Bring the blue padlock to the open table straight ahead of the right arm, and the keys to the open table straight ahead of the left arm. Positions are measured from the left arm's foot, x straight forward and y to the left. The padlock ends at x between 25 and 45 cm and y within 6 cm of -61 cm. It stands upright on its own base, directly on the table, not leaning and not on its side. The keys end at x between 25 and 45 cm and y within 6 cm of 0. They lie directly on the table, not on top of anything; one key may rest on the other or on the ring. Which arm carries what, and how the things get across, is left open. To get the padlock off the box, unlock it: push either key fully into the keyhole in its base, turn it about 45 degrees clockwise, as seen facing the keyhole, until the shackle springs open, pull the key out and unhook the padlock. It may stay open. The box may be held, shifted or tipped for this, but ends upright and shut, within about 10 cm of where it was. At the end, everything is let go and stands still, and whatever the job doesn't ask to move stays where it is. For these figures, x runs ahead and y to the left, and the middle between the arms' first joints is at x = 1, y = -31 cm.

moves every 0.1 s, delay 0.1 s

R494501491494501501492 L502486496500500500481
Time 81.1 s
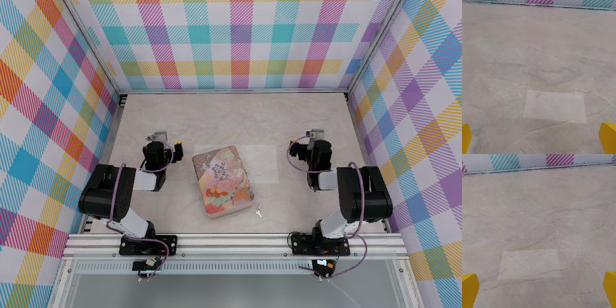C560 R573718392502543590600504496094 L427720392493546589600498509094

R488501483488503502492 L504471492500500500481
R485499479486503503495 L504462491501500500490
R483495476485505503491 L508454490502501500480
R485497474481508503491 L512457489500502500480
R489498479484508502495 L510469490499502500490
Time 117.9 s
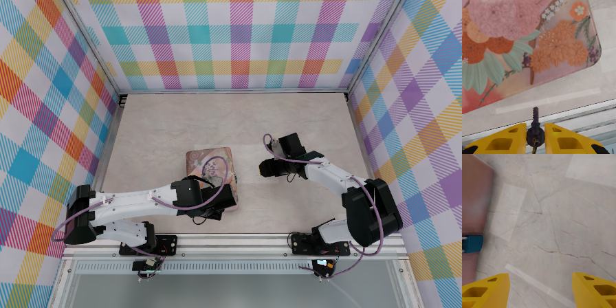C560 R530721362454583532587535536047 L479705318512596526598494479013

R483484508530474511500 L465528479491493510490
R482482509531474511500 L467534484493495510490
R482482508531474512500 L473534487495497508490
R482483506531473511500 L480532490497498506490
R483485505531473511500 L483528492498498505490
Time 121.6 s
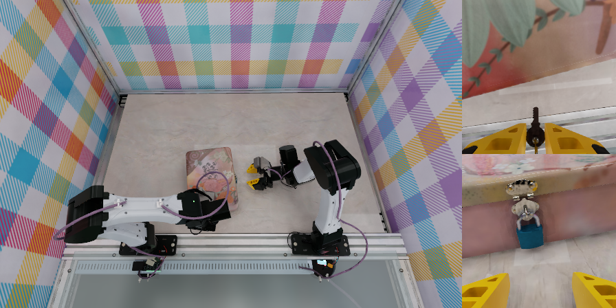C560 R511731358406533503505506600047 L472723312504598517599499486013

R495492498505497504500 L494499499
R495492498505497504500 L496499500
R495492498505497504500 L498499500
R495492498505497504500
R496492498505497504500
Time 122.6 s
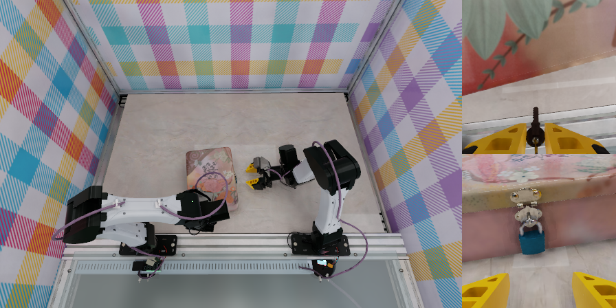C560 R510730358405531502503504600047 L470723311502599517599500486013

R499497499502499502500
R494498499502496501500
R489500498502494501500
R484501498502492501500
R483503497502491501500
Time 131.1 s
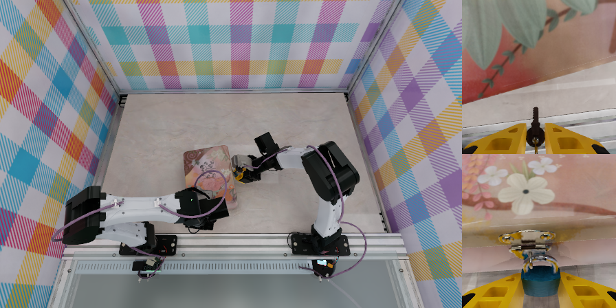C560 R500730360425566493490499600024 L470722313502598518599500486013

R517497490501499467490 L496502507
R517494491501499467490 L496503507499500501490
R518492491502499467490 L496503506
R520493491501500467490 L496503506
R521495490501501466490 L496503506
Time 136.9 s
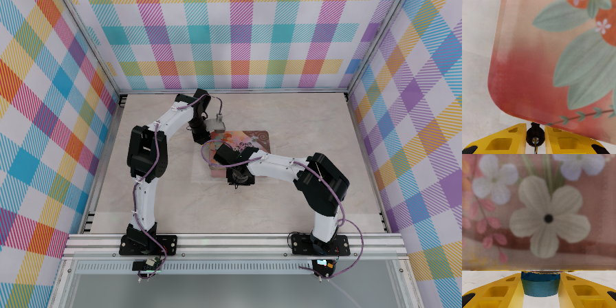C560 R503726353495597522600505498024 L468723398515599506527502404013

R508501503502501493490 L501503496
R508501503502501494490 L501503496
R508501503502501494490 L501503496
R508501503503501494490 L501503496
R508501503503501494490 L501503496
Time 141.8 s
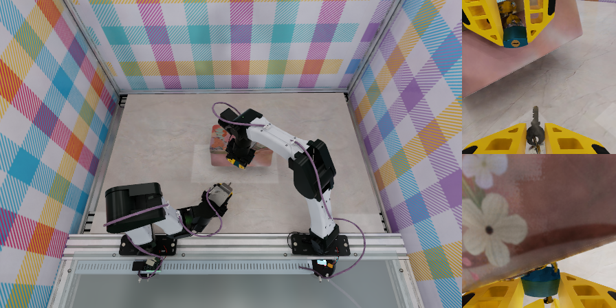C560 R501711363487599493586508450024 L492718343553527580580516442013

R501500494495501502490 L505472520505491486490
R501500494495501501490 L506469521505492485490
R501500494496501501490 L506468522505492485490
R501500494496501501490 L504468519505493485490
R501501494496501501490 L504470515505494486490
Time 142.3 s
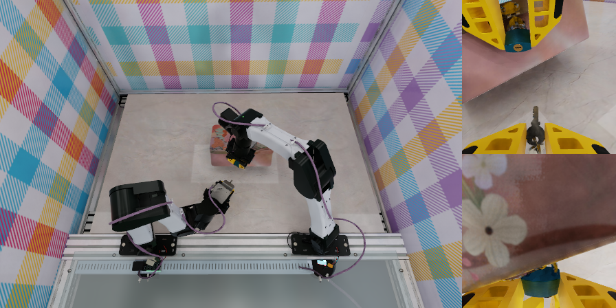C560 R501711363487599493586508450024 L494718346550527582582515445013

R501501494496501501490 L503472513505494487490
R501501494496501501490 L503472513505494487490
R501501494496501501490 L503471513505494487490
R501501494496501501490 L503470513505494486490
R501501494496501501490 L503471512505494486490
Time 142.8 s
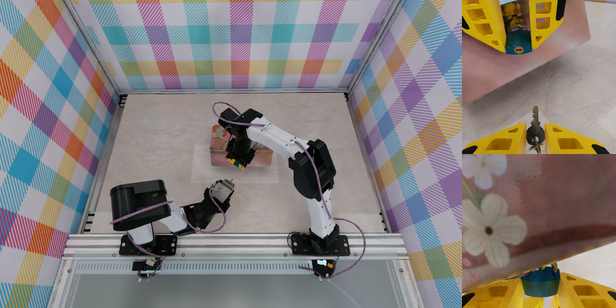C560 R501711363487599492586508450024 L494718347550527582582515445013

R501501494496501501490 L503471512505495486490
R502501495497500500490 L503471512505495486490
R502501496 L503470512505495486490
R502501497 L502470513505494486490
R501501497 L502470513505494486490
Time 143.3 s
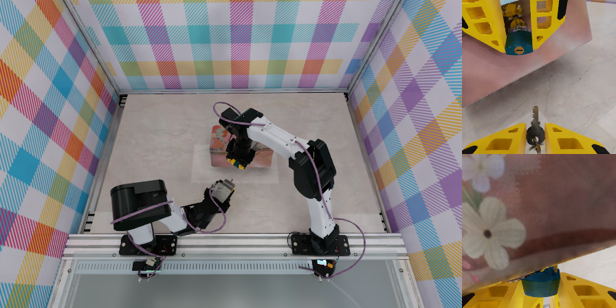C560 R501711362485598490586508449024 L494718347550527582582515445013

R501501498 L502470513505494486490
R501501498 L502470513505494486490
R501501498 L502470513505494486490
R501501498 L503472511505495487490
R501501498 L502476508504496489490
R501501498 L500482505503497492490
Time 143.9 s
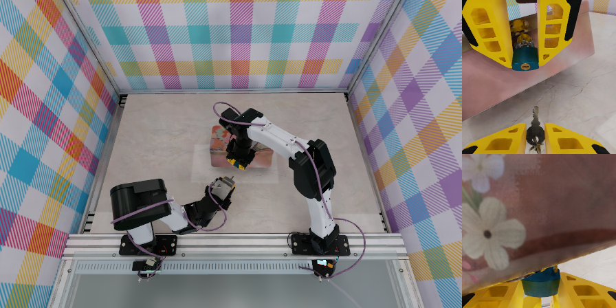C560 R501711362485598490586507449024 L495715349550523583584512446013

R501501498 L498486504502497494490
R501501498 L498487504502497494490
R501501499 L498487504502497494490
L498487503502497494490
L498487503502497494490
L498487503502497494490
L498487503502497494490
L500486506503497494490
L501486509503498495490
L501488508502498496490
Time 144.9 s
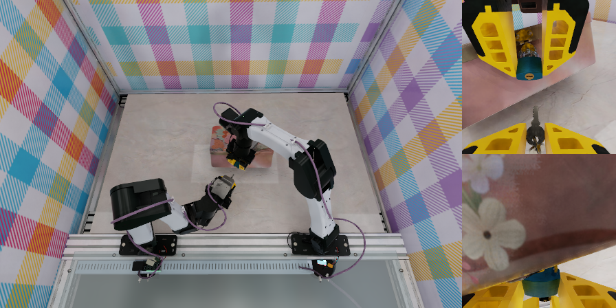C560 R501711361486598489586507449024 L495713350550520584585509448013

L502491508502499497490
L504493507
L504494506
L505496504
L505498503501503501490
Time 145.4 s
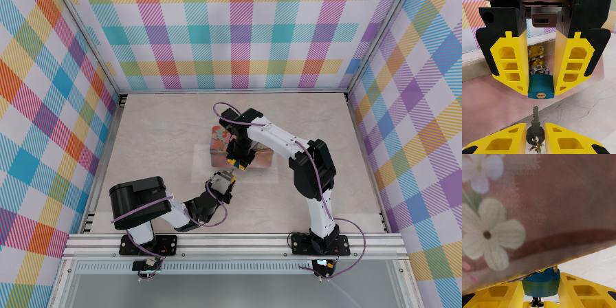C560 R501711361486598489586507449024 L495710353548517586587507451013

L505499502501503501490
L505499502501503501490
L506500500501503501490
L506500500501503501490
L505501499501503502490
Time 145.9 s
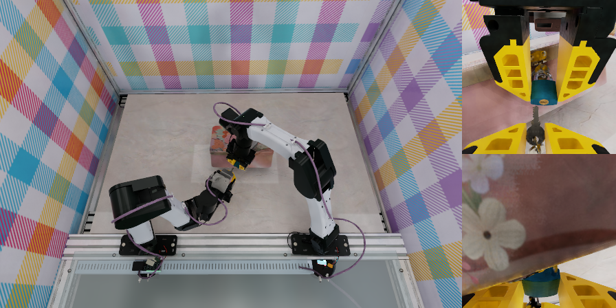C560 R501711361486598489586507449024 L495709354547516587587506451013

L505502499501503502490
L505503499501503502490
L505502499500503502490
L504503499500503503490
L504504499500503503490
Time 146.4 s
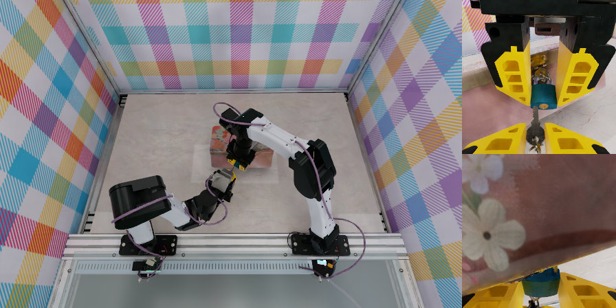C560 R501711361486598489586507449024 L495708354547515587587505452013

L504504499500503503490
L504504499500503503490
L504504499500503503490
L504504499500503503490
L504504498500503503490
L504504498500503503490
L503504499500502503490
L502504499
L502505499
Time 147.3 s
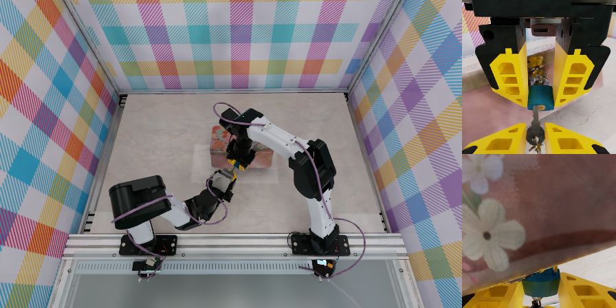C560 R501711361486598489586507449024 L496708354549515586586506450013

L501505499
L501505499
L501505499
L501505499
L501505499
L501505499
L501504499
L501502500
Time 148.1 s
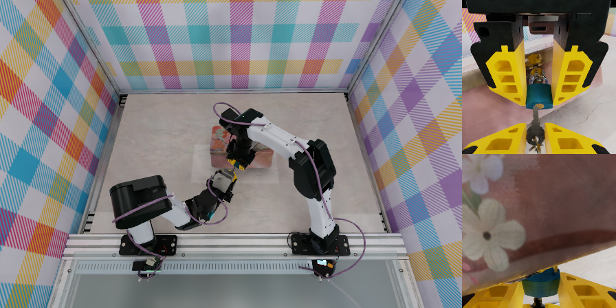C560 R501711361486598489586507449024 L496709354549515586586508450013

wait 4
L500502500
L500503500
L501503500
L502503500499500500490
hold
hold
hold
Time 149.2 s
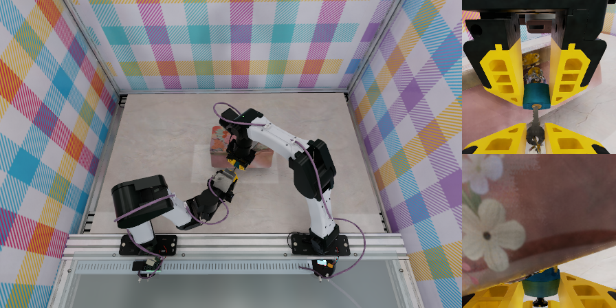C560 R501711361486598489586507449024 L497709354549516586586508449013

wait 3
L500502499
L501502500
L501501501
L502500502
L502499502
L502500503
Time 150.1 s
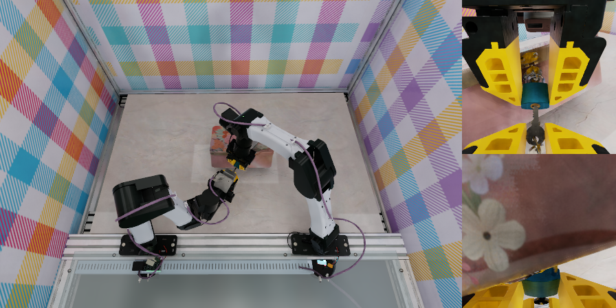C560 R501711361486598489586507449024 L498710354549516586586508449013

L501501504
L500500503
L500500502
hold
hold
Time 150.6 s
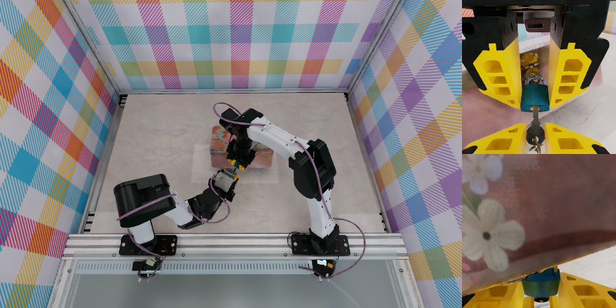C560 R501711361486598489586507449024 L498710355549516586586508449013

R499500499 L500499502
L501499503
R499501498 L501499503
R498500498499500501490 L501499503
R498500498 L501499503
R497499498 L501498504
R496499497 L501498504
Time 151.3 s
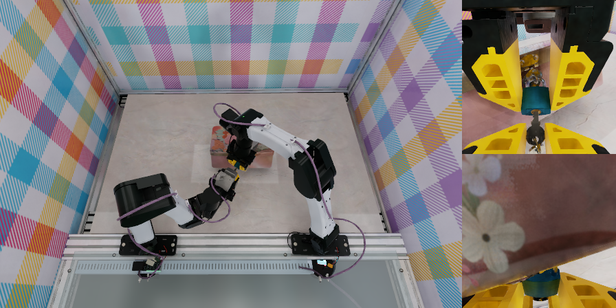C560 R502712361486598489586506449024 L499710356550517585585508449013

R496499497 L501498505
R496500496 L501497505
R496500497499500502490 L501497505
R495500496 L501497505
R494499496498500503490 L501496506
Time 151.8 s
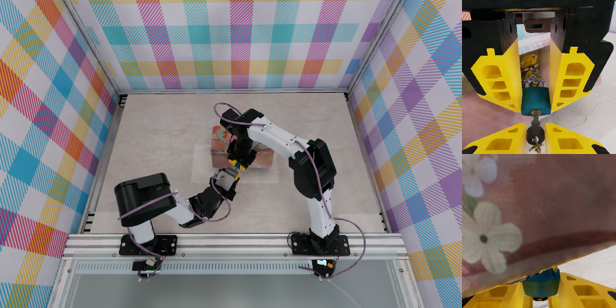C560 R502712361487598489586506448024 L499710356550517585585508448013

R494499495498500503490 L501496507
R493499495498500503490 L501496506
R493499495498500503490 L500496505
R494499495498500503490 L499496504
R494499495498500503490 L499497504
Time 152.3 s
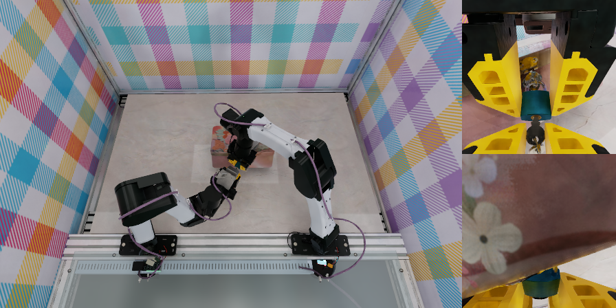C560 R502712361487598488585505448024 L500710357550517585585508448013

R494499495498500503490 L499496504
R493499495498500503490 L499496504
R493498495498500503490 L499496504
R494498495498500503490 L499496504
R494498495498500503490 L499496504
R493498495498500503490 L499496504
R494498495498500503490 L499497503
R494498495498500503490 L499497502
R494498495498500503490 L499497502
R494498495498500503490 L499497502
R494498496498500503490 L499497501
R494498496499500503490 L499497502
R494498496 L499497501
R494498496 L499497502
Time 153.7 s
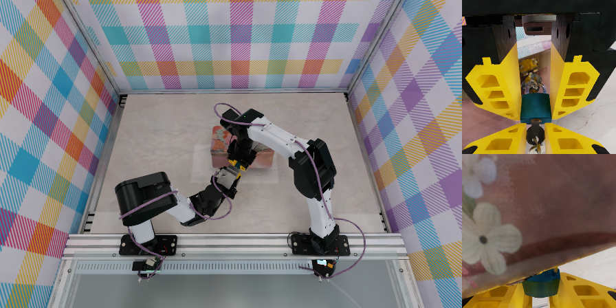C560 R502712361487598488585505448024 L500710357550518585585508448013

R494498496 L499496502
R494498496 L499496501
R495497496 L499496501
R495497496 L499495501
R495497496 L499495502
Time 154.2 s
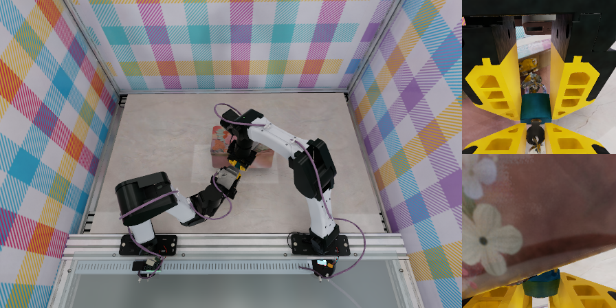C560 R502713361486598488585506448024 L500711357550518585585508448013

R495497496 L499495502
R495496496 L499495502
R495496496 L499495502
R495496496 L499494501505498505490
R495496496 L499494501509496512490
R495495496 L499494502513495518490
R496495495 L499494502516494521490
R497495494 L499493502517494523490
R496495494 L498493501517494524490
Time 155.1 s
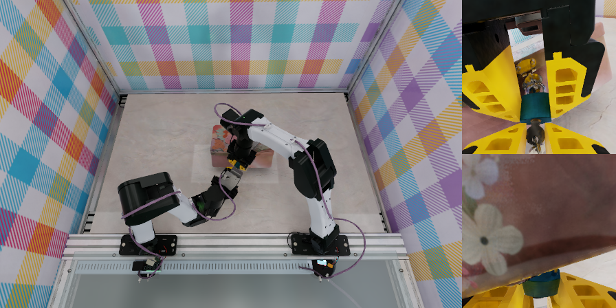C560 R502713362486598489585507448024 L500711358545517587583527452013

R496494493 L498492501517494524490
R496494493 L498492501517494524490
R497494493 L498492501517494523490
R497494493 L498491500517494523490
R497494493 L498491500517495523490
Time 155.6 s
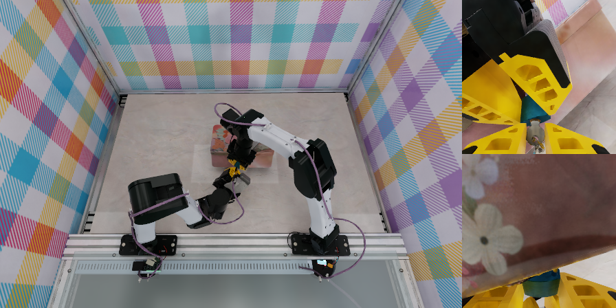C560 R502713362485598489585507448024 L500711358537513592572558462013

R497493493497499501490 L498491499517495523490
R497493493 L498491499517495523490
R497493493 L498490498517495523490
R497493493 L498490499513496516490
R497493493 L498490499509497509490
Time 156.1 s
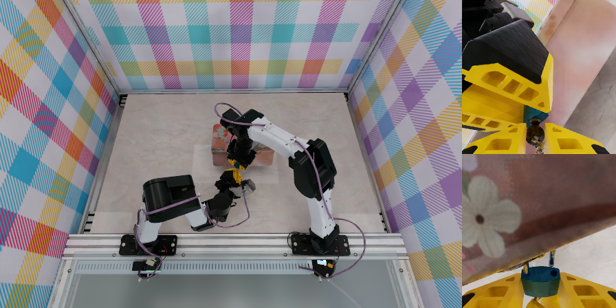C560 R502713362485598489585507448024 L500711358531506595552583478013

R498493493 L499490498505498503490
R499495492 L499492498503498500490
R500498492 L500494498
R500499492 L500495498
R500499492 L500495498
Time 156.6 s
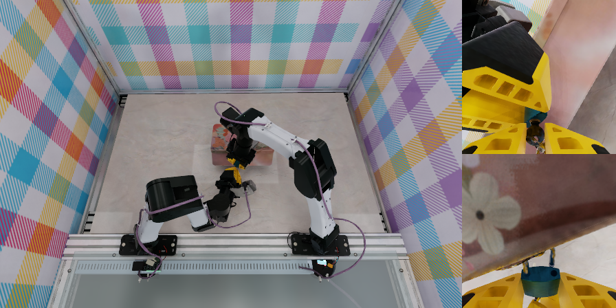C560 R501711362484598489585508448024 L499710358529503596547586483013

R500498492 L500495498
R500499492 L500495498
R500499492 L501495497
R500499493 L501495497
R500499493 L500495498
R500499493 L500495499
R500499493 L500496499
R501499493 L500496499
R500499493 L500496499
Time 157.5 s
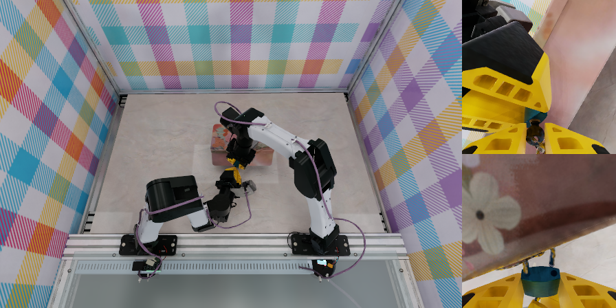C560 R501711362484598489585508448024 L499710358529503596547587483013

R500499493 L500496499
R500499493 L501496499
R500499494 L501496498497501492490
R500499494 L501496498493503485490
R500500494 L500496498488504478490
R500499494 L500497498486504475490
R500500494 L500497498484506473490
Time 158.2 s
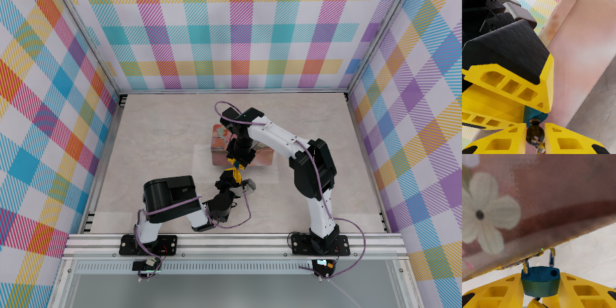C560 R501711362484598489585508448024 L500709358529505596556580478013

R499500494 L499498498484506472490
R499500495 L499498498483507471490
R499500495 L499498498483507471490
R499500495 L499498498483507471490
R499500495 L499498498483507471490
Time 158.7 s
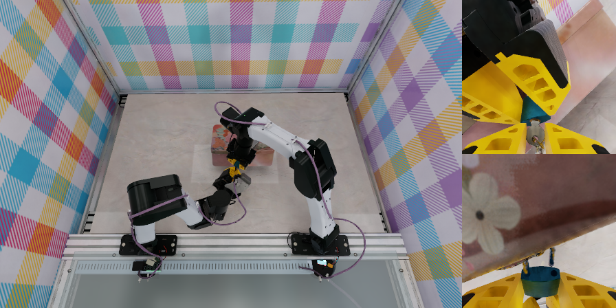C560 R501711361484598488585507448024 L500709358536513593576554464013

R499500495 L499498498483506471490
R498500495 L499498497483506471490
R498500495 L498498497483506471490
R498500495 L498498497483506471490
R499500496 L497498495487505479490
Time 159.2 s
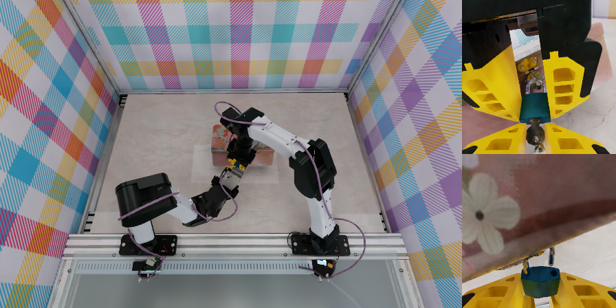C560 R501711362485598488585507448024 L500709358545517588586521453013

R499500498500499500490 L497498494491503486490
R500499499 L496499493494502492490
R500499502501499500490 L494499493495502495490
R501499504502499499490 L493499491496502497490
R502499506504499499490 L491500490496501499490
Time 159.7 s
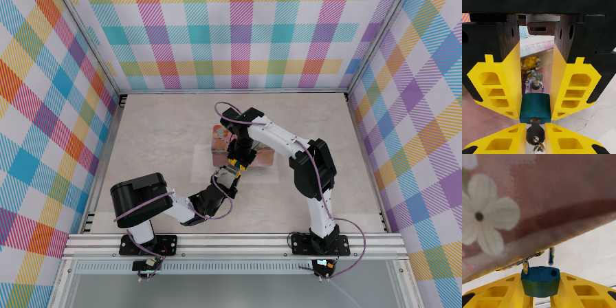C560 R502711361485598487585506448024 L500709357549519585586505450013

R504499510505499498490 L491501489496501500490
R506500513506500498490 L490502488497501500490
R508499515507500497490 L489502488497500500490
R510500518508500496490 L489503488497500501490
R512500521509501495490 L489503487497500501490
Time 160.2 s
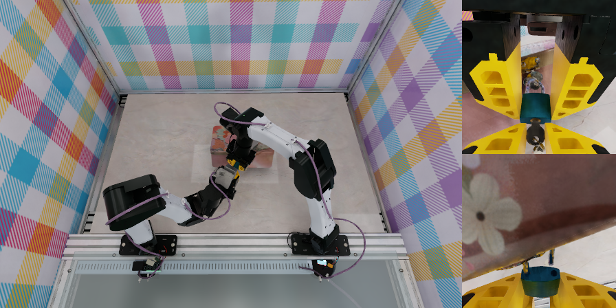C560 R501710360484598485585506448024 L499708356549521584586503449013

R513500524511501495490 L489504487497500501490
R513500525511501495490 L489504489497500501490
R512500525511501495490 L490505490
R512501526511501495490 L490505492
R512501526511501495490 L490505492
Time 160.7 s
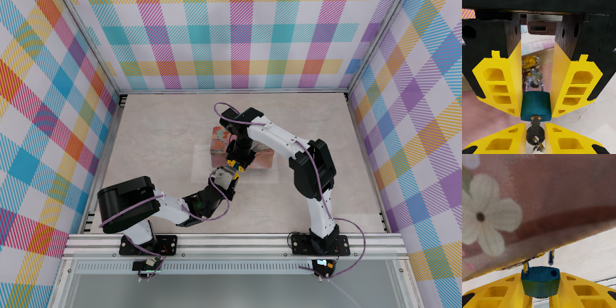C560 R501710359483597484585506448024 L498708355550522584586502449013

R512501526511501495490 L490505492
R512501525511501495490 L490506492
R512502525511501495490 L490506492
R512502526511501495490 L491506492
R512502526511501495490 L491506492
R512502526511501495490 L491507492
R512502526511501495490 L490506492
R512502525511501495490 L490506492
R511502524511500495490 L490506492
R510502523511500495490 L491506492
R510502522511501495490 L491507492
R510503522510501495490 L492506493
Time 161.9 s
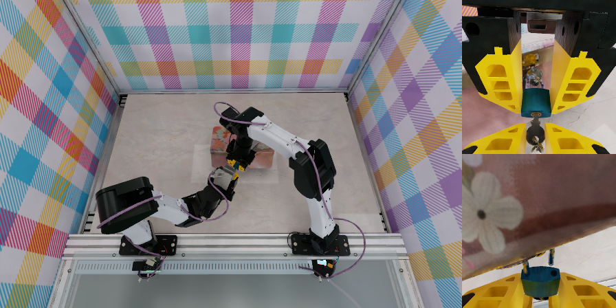C560 R501709359484597485586506449024 L498707354550522584586501448013

R510503522510501495490 L493506494
R509502521509501496490 L493506495
R508502520509501496490 L493505496
R508502519509501496490 L493504496
R508503518508501496490 L494504496
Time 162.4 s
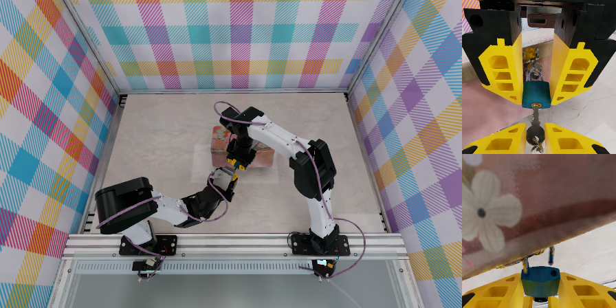C560 R501709360485598486586506449024 L498708354550523583585501448013

R508503518508501497490 L494504496
R507503518508501497490 L493504496
R507503518508501497490 L494504496
R507503518508501497490 L493504496
R508503519508501496490 L493504495
R508502519509501496490 L493504494501499501490
R507502519508501497490 L493504494
R506502518508501497490 L493503493502499500490
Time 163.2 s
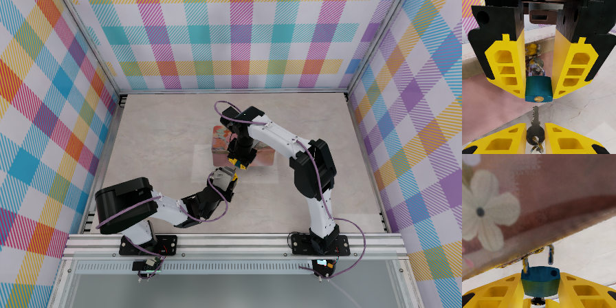C560 R502709361487598488586505449024 L497709353550523583586502448013

R506501518508501497490 L494501494503499499490
R505501518508501497490 L494501494503499499490
R505501518508500498490 L495502495503499499490
R505501517508500498490 L495503495503499500490
R505502517508500498490 L495504495
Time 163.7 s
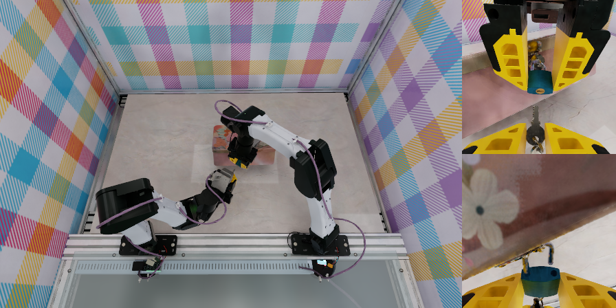C560 R503709362487599489586505449024 L496708352550521584586501449013

R504502516507501498490 L495503496
R504502515507501498490 L496503496
R504501515507501498490 L496504496
R504502515507501498490 L496505496
R504502515507501498490 L496505497
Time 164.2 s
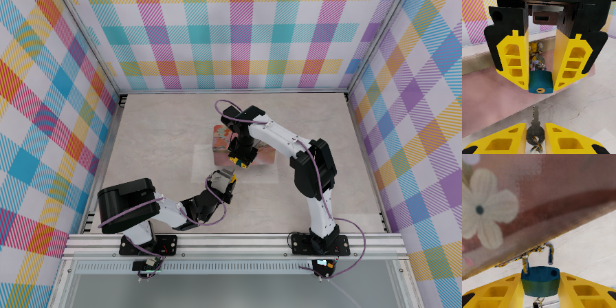C560 R503709362488599489586505449024 L496708352550519585586500449013

R503502515507501498490 L496506497
R503501515507501498490 L496506496
R503501515507501498490 L496506496
R503502515507501498490 L496505496
R503501515507501498490 L496505496
R503501515507501498490 L496505496
R503502515507501498490 L496505496
R503502515507501498490 L496505496
R503501515507501498490 L496505497
R503501515507501498490 L497503499
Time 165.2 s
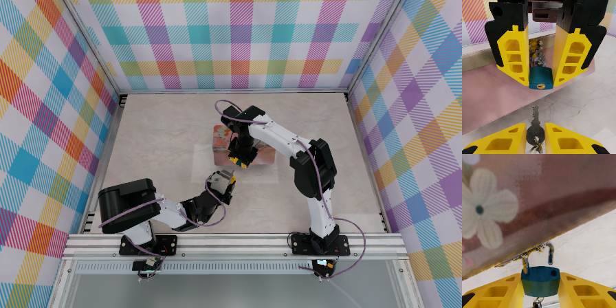C560 R503709362488599490586505449024 L495709351550520585586502449013

R503501515507501498490
R503501515507501498490
R503501515507501498490
R502501514506501499490
R501501511505501500490
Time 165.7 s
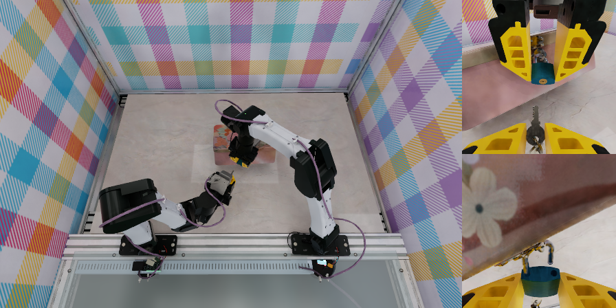C560 R504709363490599492586505449024 L495709351549519585586502449013

R500501507503500500490
R499501505
R499501503
R498501503
R498501503 L486499497496502502490
R498501503 L471498495491505504490
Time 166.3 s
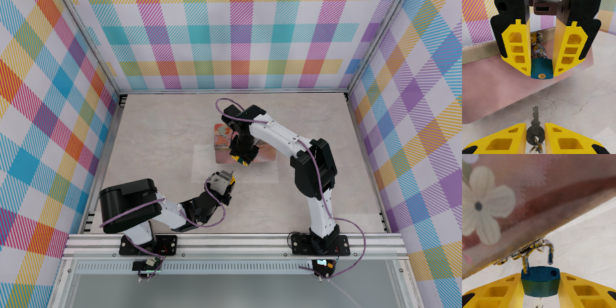C560 R505709365490599494585505448024 L494709351549520585586503449013

R498501502 L466496493489506505490
R498505497503499500490 L464498498484508507490
R498509491505498500490 L465511499479511514490
R498512486507497500490 L463522503474513520490
R498509481508496500490 L468522503471516522490
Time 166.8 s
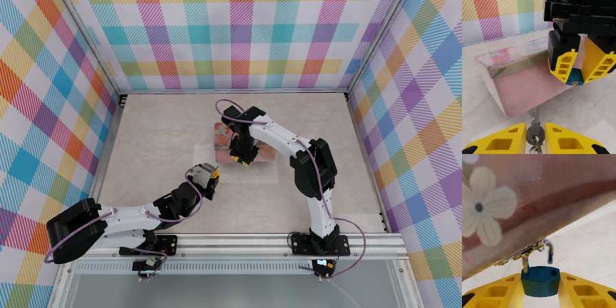C560 R505713365492600495586505449024 L479702354550528582586500448013

R495499481510496503490 L472517503470518522490
R493494483512497504490 L472512500471520520490
R495491488509499504490 L483509491477518513490
R495494488509499503490 L487509492478519512490
R497497486508499503490 L487509498477519512490
